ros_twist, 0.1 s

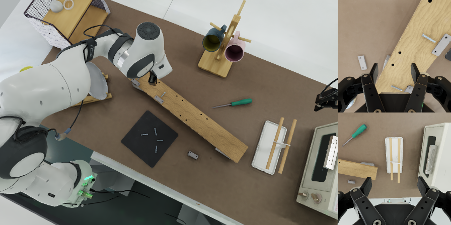R 565 -369 381, -5 -5 -100, 0 -100 5, 88. L 568 234 107, 3 1 -100, -97 -22 -3, 63. Camera 228 16 979, 23 10 -97, 41 -91 0

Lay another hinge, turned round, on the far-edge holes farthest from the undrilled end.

right_twist: {linear: {x: 0.000, y: 0.000, z: 0.000}, angular: {x: 0.00, y: 0.00, z: 0.00}}
right_gripper: {position: 0.088}
left_twist: {linear: {x: 0.045, y: 0.036, z: -0.005}, angular: {x: 0.01, y: 0.00, z: -0.75}}
left_gripper: {position: 0.062}
